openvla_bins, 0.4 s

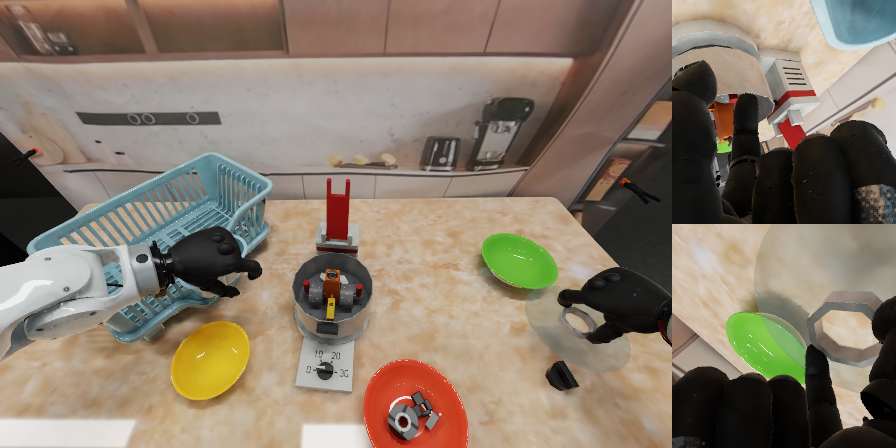R 468 181 528, -1 71 70, 11 70 -70, 51, tips -17 -121 191, -14 -178 190, -10 -141 106, 3 -138 95, 18 -131 88. L -172 111 518, 38 73 56, 59 -66 46, 25, tips -4 137 181, -3 172 178, -14 141 92, 4 140 85, 17 139 82. Camera 615, 0 -70 -71

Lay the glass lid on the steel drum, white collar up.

95 113 120 130 127 126 93 128 128 128 128 128 128 128 128 128 128 128 128 128 128 128 96 144 124 131 122 104 77 128 128 128 128 128 128 128 128 128 128 128 128 128 128 128
